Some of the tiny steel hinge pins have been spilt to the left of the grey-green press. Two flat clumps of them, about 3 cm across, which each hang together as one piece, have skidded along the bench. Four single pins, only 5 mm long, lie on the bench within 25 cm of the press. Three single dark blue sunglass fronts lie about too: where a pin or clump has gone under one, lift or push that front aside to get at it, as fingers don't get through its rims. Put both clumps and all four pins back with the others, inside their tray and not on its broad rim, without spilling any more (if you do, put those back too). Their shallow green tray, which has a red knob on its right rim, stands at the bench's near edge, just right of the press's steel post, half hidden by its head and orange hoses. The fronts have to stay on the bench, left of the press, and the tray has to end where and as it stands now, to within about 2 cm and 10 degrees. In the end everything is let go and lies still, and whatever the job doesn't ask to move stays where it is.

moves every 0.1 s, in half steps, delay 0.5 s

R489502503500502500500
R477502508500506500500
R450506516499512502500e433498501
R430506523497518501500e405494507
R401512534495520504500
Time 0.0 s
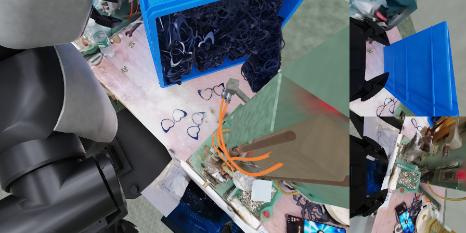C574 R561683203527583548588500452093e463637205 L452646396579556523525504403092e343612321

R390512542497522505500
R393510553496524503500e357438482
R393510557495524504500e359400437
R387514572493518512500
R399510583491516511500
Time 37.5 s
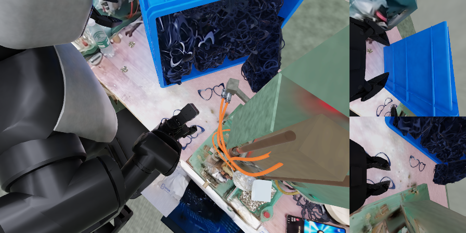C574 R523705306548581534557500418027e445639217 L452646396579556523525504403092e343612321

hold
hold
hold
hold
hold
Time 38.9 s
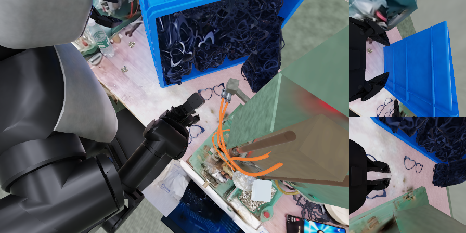C574 R528710313548581533555501417017e453643225 L452646396579556523525504403092e343612321

R499504497499500502484e519498486
R500504496497498501490
R500504496
R500504496
R499504497
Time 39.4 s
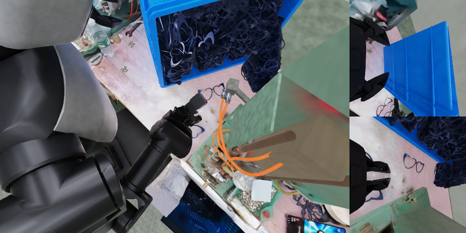C574 R530713314548581533555501417010e459643223 L452646396579556523525504403092e343612321

R499504497
R499504497
R499504497
R499504497
R499504497
R499504497
R499504497
R499504497
R499504497
R499504497
R499504497
R499504497
R499504497
R497490496
R496476495
R491448491
R491424488e499494477
R478436458e489484441
R467456424
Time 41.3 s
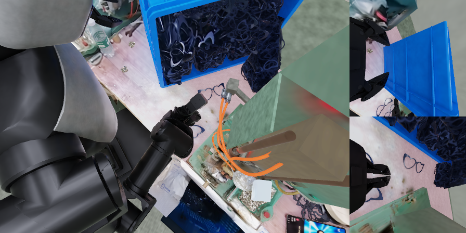C574 R530713314547582532556500417004e461642221 L452646396579556523525504403092e343612321

R448474396
R443474388502498501497
R437478383
R439476379
R443478377497498501497e440374393
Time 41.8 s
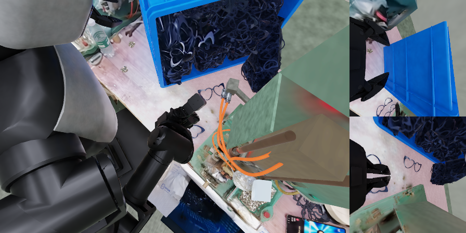C574 R524701304547582532556500417004e457637210 L452646396579556523525504403092e343612321

R447478374497496501497e444358407
R474478371499496502497
R495482365497494501497
R531482366497494498497
R546486368498492499497
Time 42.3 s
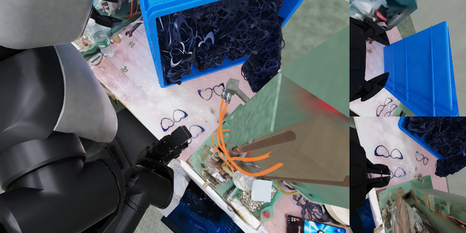C574 R510695274547582533558501418004e446615183 L452646396579556523525504403092e343612321

R565482376499492497497
R568484378497494496497e488456498
R589484394498494495497e501490498
R604484407501492494497
R623482431505490491497
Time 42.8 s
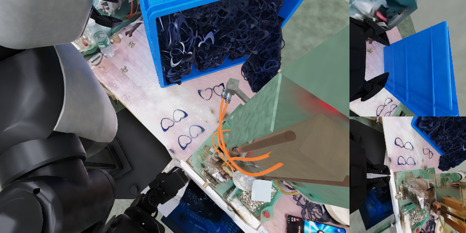C574 R512690243545581538562502422004e440586168 L452646396579556523525504403092e343612321

R627484445505492491497
R633486462505492491497
R635486475505490491497e581548499
R636488507507490492497e587554507
R633494533508492490497
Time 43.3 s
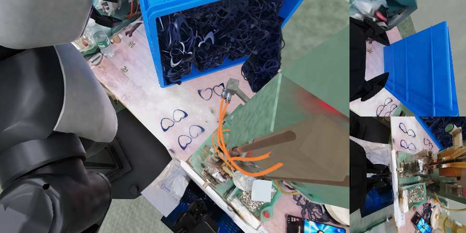C574 R534688218543580542569502427004e446580166 L452646396579556523525504403092e343612321

R618496559509492491497
R607502567508492493497
R583510560507492495497
R561520547505496496497
R538534539e539536529
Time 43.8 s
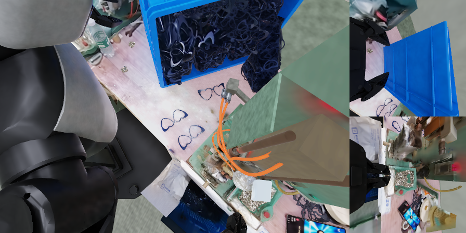C574 R567686215544575549574500433004e467589166 L452646396579556523525504403092e343612321

R529536539e529542530
R521530532
R515524527
R508512518
R502502513
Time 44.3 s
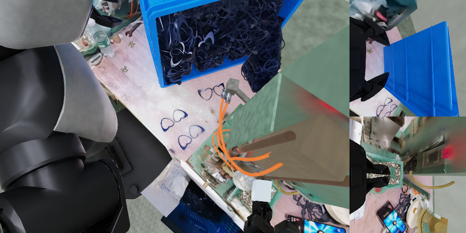C574 R586691226545571554577500436002e486596171 L452646396579556523525504403092e343612321

R499498506
R497500505
R499500506
R499500506
hold
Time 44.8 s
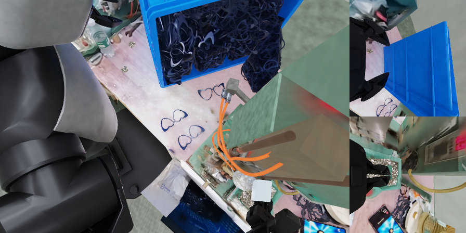C574 R590696231545571554577500436001e490602176 L452646396579556523525504403092e343612321

hold
hold
R499500502500498500516
R500500500500498500516
R501498498500500500512
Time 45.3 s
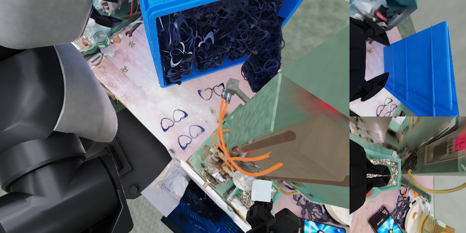C574 R590696231545571555577500436001e490603176 L452646396579556523525504403092e343612321

R501500498500500500505
hold
hold
hold
hold
R495488493
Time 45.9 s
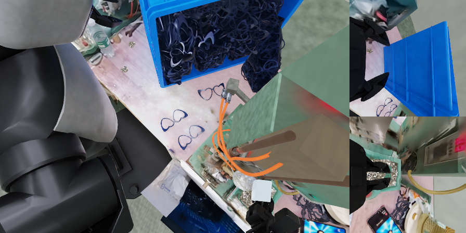C574 R589696231544571555578500437015e490602176 L452646396579556523525504403092e343612321

R489478487
R471458470
R455444454497502501500
R423462437494506503500
R400480433493508505500
R379496433492508507500
R380494445492508507500e377480486
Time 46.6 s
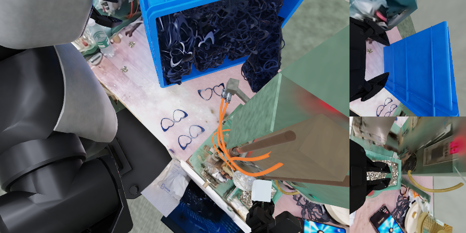C574 R587691229544570556578501437016e485599173 L452646396579556523525504403092e343612321

R374500476493510508500e379482499
R374500505494512506500
R373504530495510504500
R373506544495508504500
R377510564496508507509
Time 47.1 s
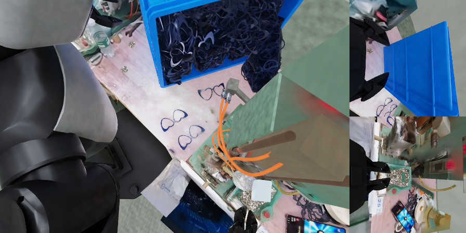C574 R561686213544576548574500433016e463589166 L452646396579556523525504403092e343612321

R385512578496508507509e428496526
R407510601499506506526e449522526
R427510619499506506522
R445508632500504504536
R449508637501502503527
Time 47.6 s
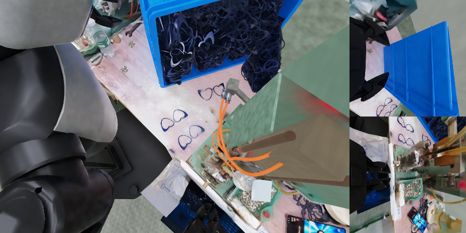C574 R531687220545580540567499426018e440585168 L452646396579556523525504403092e343612321

R453510638501500503532
R451512637500500504521
R454516637499498506516e508626580
R454518639500496509508e505628601
R462518639498496508500
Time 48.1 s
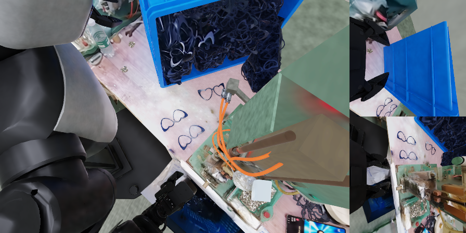C574 R512692247543584533562499422059e433596175 L452646396579556523525504403092e343612321

R459522635497496510500
R462520625498496508500
R467518608498496508500
R476512571497498505500e521534562
R488506546499498502500e525520530
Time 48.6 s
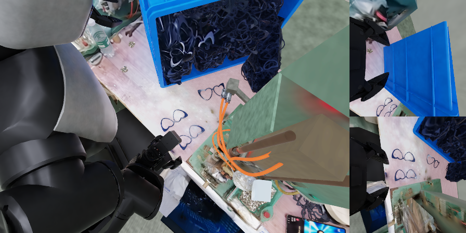C574 R499698278537589528563498423083e435621193 L452646396579556523525504403092e343612321

R495506518
R500502504
hold
hold
hold
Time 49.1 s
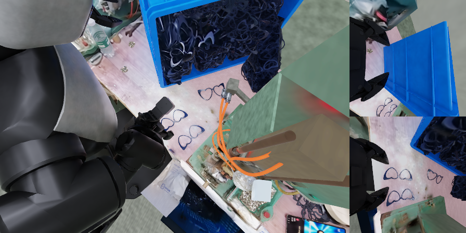C574 R491702301531591527565500424083e437636215 L452646396579556523525504403092e343612321

hold
R503508502499498502500
R506518506500496500500
R511530513500492500500
R511540513500488500500e568512481
R516538513500488500500e572510478
R515538506497488498500
R507526508500494500500
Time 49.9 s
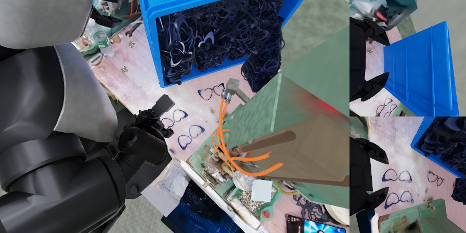C574 R492704302530591528567501425083e442637215 L452646396579556523525504403092e343612321

R501520503
R500510500500498500470e517500491
R497504501500498500470e516500493
R500500500500500500477
R498502499500500500490
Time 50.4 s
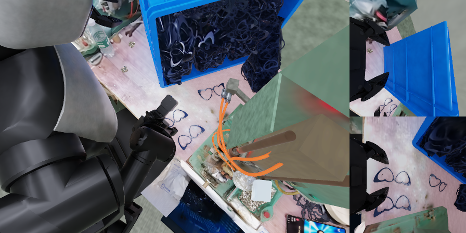C574 R494713305527592530573501431083e452639213 L452646396579556523525504403092e343612321

R498502499500500500489
R498500499498500499489
hold
hold
hold
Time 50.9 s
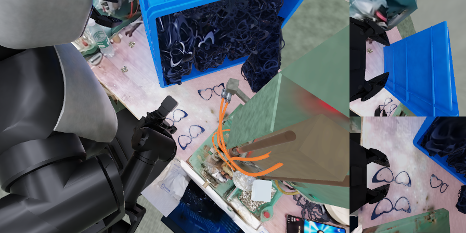C574 R494714305527592530573501432065e455639212 L452646396579556523525504403092e343612321

hold
R498490499 L500510500499494502500
R498478499 L499518502499490502500
R502454501 L499538497496478503487e497490489
R507438499e502500501 L498558499493468505487e501494487
R531452510e525506509 L497576489487462507478
R557472518 L499582493487454507484
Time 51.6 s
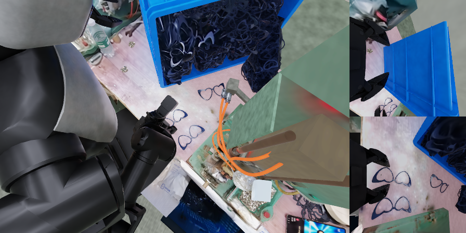C574 R494714304527592529573500432065e455639212 L451647397578557524527504404092e343612320

R569498520 L501584494488452505482e547544469
R567516524e566506514 L503582495486452504488e545540481
R545534514e561498493 L499584497485452506487
R525544505 L499578502486450504491
R504540500 L498576503485450503492e535538519
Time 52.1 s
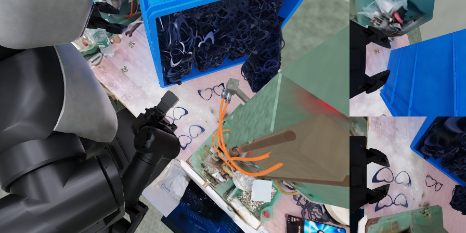C574 R498704306527592529574500432065e457640214 L449662398563563545556503417071e347615316

R501530498 L494578506485450503495e538540526
R503516499 L493574512486450504500
R500506500 L492574510486450504500
L495564509487454502500e548538529
Re511496492 L496558507487460502500e542532532
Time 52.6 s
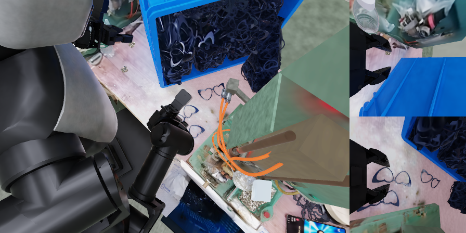C574 R507712309527592529573500432065e467641217 L446683400534572561588499453053e359625313

Re514496492 L500540509494474503500
R504498497 L502524505496484503500
R502498501 L502512501497492501500e504506518
L503504499e492500518
hold
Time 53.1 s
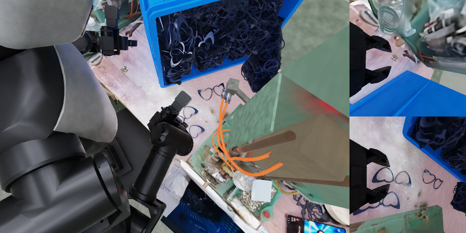C574 R507714309527592529573500432065e468641216 L442700403503580561600499496051e369634318

hold
hold
hold
hold
R500500500500500500514
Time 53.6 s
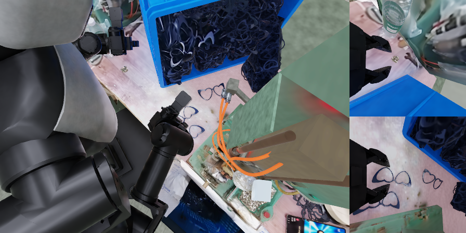C574 R507714309527592529573500432065e470641215 L443703404498580559600500503051e373637321

R500500500500500500513
R500500500500500500510
hold
hold
hold
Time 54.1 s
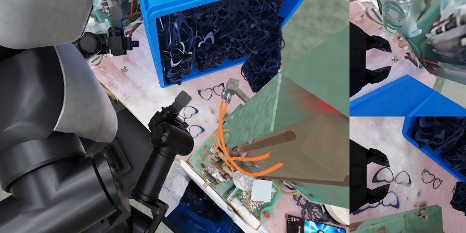C574 R507714309527592529573500432066e470641215 L443703404498580559600500503051e373637321

hold
R499488497 L500506504500504500500
R497474496 L500512509500508500500
R492448493503500499496 L497518517503514499500e461488549
R483432493 L496524520503518499500e450482566
R459454479507502495474 L493526521503522502500
R437482469511504492476e456468418 L496526520503522502500
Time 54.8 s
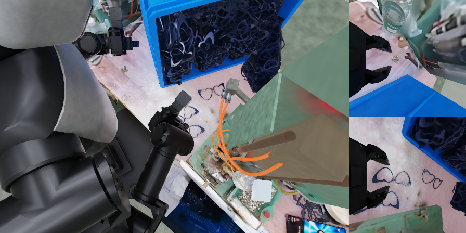C574 R507714309527592529573500432076e469640215 L443703404499581559600500502051e371636323

R407508453508500493460 L496526520503518502500
R402512454509498491468 L496526520503516502500e475484548
R419512464506498497470 L497520514502510501500e481486542
R442510477504498500483 L497516505502508501500
R477502492503500499491 L501514498
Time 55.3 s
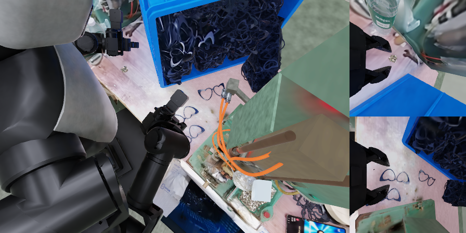C574 R501703304532589532571500430056e464638208 L443709408509579560599499486051e364633333

R486502497 L500512500
L502510501
L501512498
L500510496
L499510493e500498509
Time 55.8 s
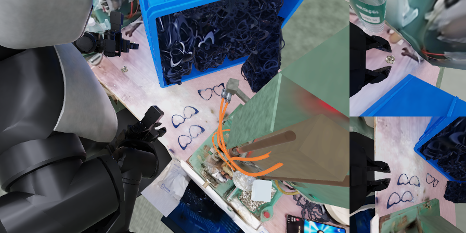C574 R486705297536585537571500430017e457629193 L442714411514578561597500478051e360631340

L498510492e500498509
L498510492
L498510492
L498510492
L498510492
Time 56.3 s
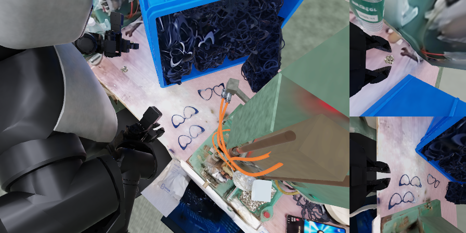C574 R486705297536585537571500430016e456629192 L442714412514577562598500478051e361631340

L498510492
L498510492
L498510492
L498510492
L498510492
L498510492
R503508504 L498510492
R508516507 L498510492
R515530511 L498510492
R517538514 L498510492
R513532510 L498504492
R508524507 L498500492
R503518504 L498500492
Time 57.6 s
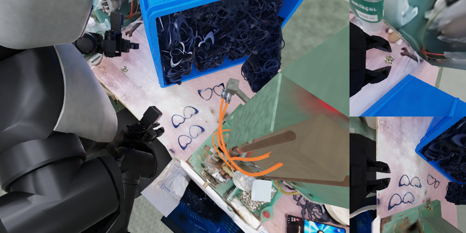C574 R486706298536586538571501430016e456629193 L442714412514577562598500478051e360631341

R502514501 L498500495
R503508499498500499484 L499500497497500501460
R501506498498500499484 L501502498499500502460
R500506496498500499491 L504502497500500500460
R501506494 L503504495498500499472e499498506
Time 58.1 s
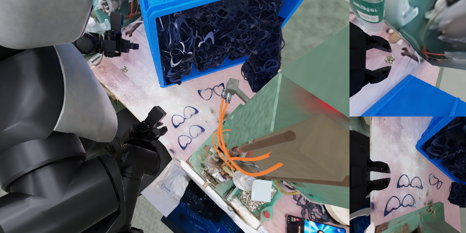C574 R489713300536585538571501430016e457632196 L442714412514578561597500478051e360631341

R501504494 L501504494498500499472e498498508
R501504494 L500504496499502502472
R500504496 L497504496
R500504496 L497504496
R500504496 L499504497
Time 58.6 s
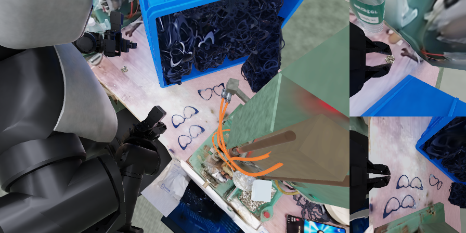C574 R489713301536585538571501430004e457632197 L442713412514578561598500478030e360630342

R500504496 L499504497
R500504496 L497504496
R500504496 L497504496
R500504496 L499504497
R500504496 L499504497
R500504496 L497504496
R500504496 L497504496
R500504496 L499504497
R500504496 L499504497
R500504496 L497504496
R500490496 L497490494
R498478495 L498476492
R499448490 L499450486500504500490
R502424488 L504428484503506499490
R520432456504502497498 L513446459504518497490
R531450428504504497498 L524472440502530497490
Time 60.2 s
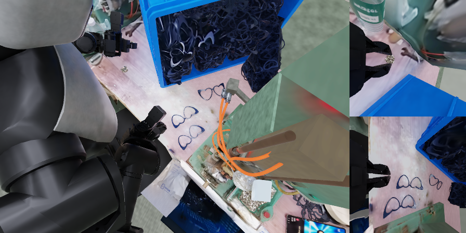C574 R489713300536585537571500430003e458631195 L442713411514579560597500478030e359629342

R539464398503506499498e504412411 L526490416500540500490
R543466389503506499498e506390407 L532490410502544501490
R548468378501506498498 L533494404500546500490e476472510
R547468379501506498498 L533494404500546500490e482476513
R548474378499504497498 L530494405500544500490
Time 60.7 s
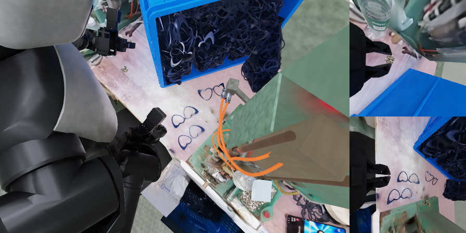C574 R492701290537585537570500429003e459622186 L444704401522579558594500465029e353624343

R547478379501502498498 L533492404501546498490
R549482376501500498498e463384477 L533494404501546498490
R553486372499500497498e439408491 L531496403500546500490
R566484374500502496498 L534496402500544500490
R571482381501502494498 L537494404501544498490e516510525
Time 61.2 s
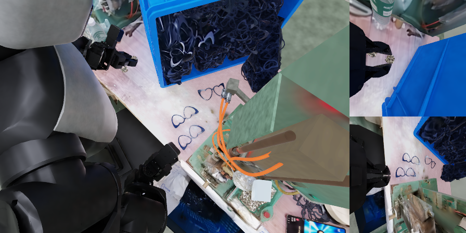C574 R505693261541583537566501425003e462593167 L452703377542579545572500431029e347618347

R587482397501498494498 L536494403500546496490
R598484410501494494498 L535494405500544496490
R618482433505490491498e517522498 L533496404501544498490
R623486447504490493498e533538498 L536494403499544497490
R633484467505488491498 L535498417499540497490
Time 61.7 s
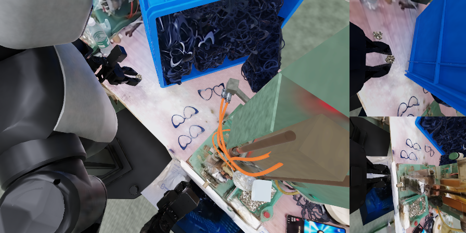C574 R519689231543581540566502425004e456572162 L459703351556579524538501407029e349617355

R634484481508486490498 L530502430502534497490
R630490513508486490498 L521522459502520497490e525524496
R624496541508486493498 L513540477499510497490e516518488
R608498569510486494498e598536525 L507542495
R596502574508488493498e597528531 L508534502
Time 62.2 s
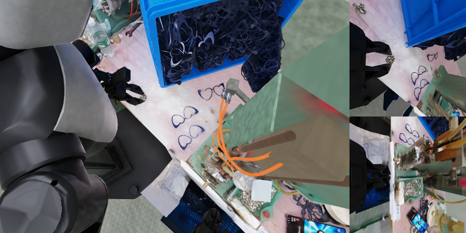C574 R546687213542578546573501432004e462574163 L466704326561579499499499400029e356622360

R572510568507490495498 L507514504
R553520553505492496498 L507500504
R529532539 L506498506
R511526517 L506498506
R512528516e493546508 L506498506
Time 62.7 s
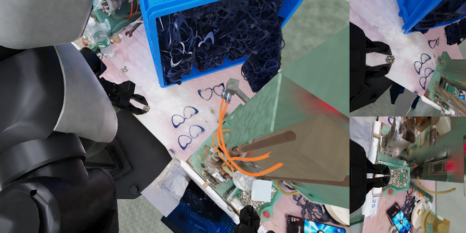C574 R576686223541572556580501440004e486581167 L468713320561579493489499401029e360626359

R516526525 L504498505
R521516537 L504498505
R516502525 L503498502
R506498515
R500496509
